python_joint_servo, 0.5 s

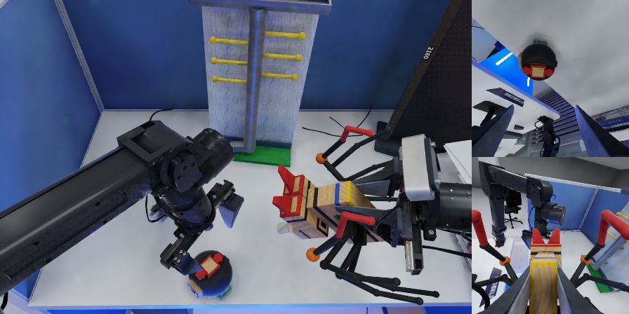R joints -7 59 67 -55 -73 -55, 230 -157 342, 27 93 -23, 96 -25 11, 31. L joints -44 107 101 -77 12 -95, 253 27 166, -8 -25 -96, 79 -61 9, 87. Camera -2 2 703, 65 -3 -76, -3 -100 1
right.servo_j([-0.121, 1.028, 1.166, -0.957, -1.280, -0.967])
right.gripper.move(0.031)
left.servo_j([-0.771, 1.875, 1.766, -1.351, 0.201, -1.666])
left.gripper.move(0.087)

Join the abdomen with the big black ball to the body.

right.servo_j([-0.159, 1.021, 1.189, -1.060, -1.362, -1.044])
right.gripper.move(0.000)
left.servo_j([-0.841, 1.925, 1.696, -1.324, 0.007, -1.614])
